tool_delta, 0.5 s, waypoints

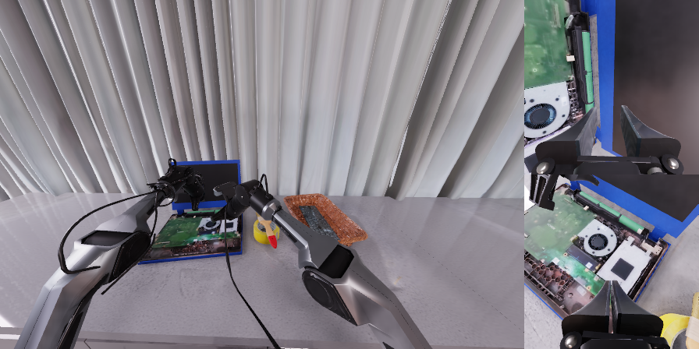R -133 360 473, -44 75 49, 75 1 66, 0. L -281 347 593, -5 77 63, -11 -64 76, 27. Camera 472, 0 37 93, 100 0 0

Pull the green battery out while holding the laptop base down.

R502500496500501500500 L500497503500500500499
